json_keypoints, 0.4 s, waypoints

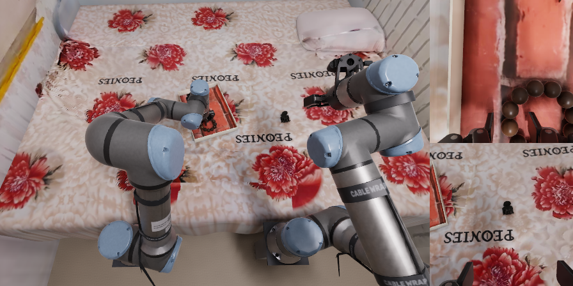R 375 -373 417, 46 -3 -89, -2 -100 2, 88. L 564 44 28, 9 3 -100, 37 -93 0, 40. Camera -85 -23 999, 49 0 -87, -1 -100 -1
{"right": {"points": [319.2, -369.9, 523.1, 375.7, -319.3, 415.7, 373.7, -426.9, 417.8]}, "left": {"points": [553.0, 40.0, 147.2, 575.0, 15.9, 27.8, 552.7, 71.9, 27.6]}}

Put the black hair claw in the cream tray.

{"left": {"points": [547.7, 60.8, 213.2, 570.2, 34.1, 93.7, 545.7, 95.6, 93.7]}}
